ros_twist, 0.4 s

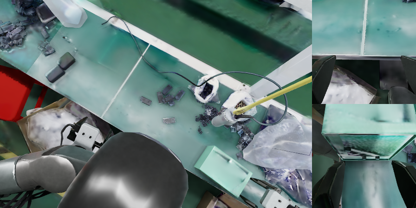R 163 -285 64, 5 73 -68, 100 -7 0, 54. L 70 210 57, 76 19 -62, 10 -98 -18, 82. Camera 110 13 728, 18 11 -98, 54 -84 0

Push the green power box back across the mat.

right_twist: {linear: {x: -0.001, y: 0.011, z: -0.025}, angular: {x: -0.01, y: 0.00, z: 0.02}}
right_gripper: {position: 0.053}
left_twist: {linear: {x: 0.000, y: 0.000, z: 0.000}, angular: {x: 0.00, y: 0.00, z: 0.00}}
left_gripper: {position: 0.082}
